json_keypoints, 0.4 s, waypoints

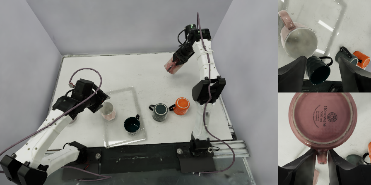R 470 -252 220, 36 7 -93, -67 -67 -31, 18. L 244 168 199, 59 -18 -78, 50 -68 53, 56. Camera -139 -7 919, 51 -2 -86, -5 -100 -1
{"right": {"points": [427.1, -261.1, 331.2, 483.2, -239.3, 225.6, 457.7, -265.0, 213.6]}, "left": {"points": [173.2, 189.3, 293.4, 263.6, 142.0, 219.6, 225.3, 194.1, 178.8]}}

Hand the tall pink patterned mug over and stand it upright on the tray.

{"right": {"points": [387.1, -236.5, 385.6, 438.1, -196.1, 284.2, 424.6, -207.5, 274.9]}, "left": {"points": [183.5, 196.0, 287.9, 275.7, 122.5, 243.2, 255.4, 171.8, 187.2]}}
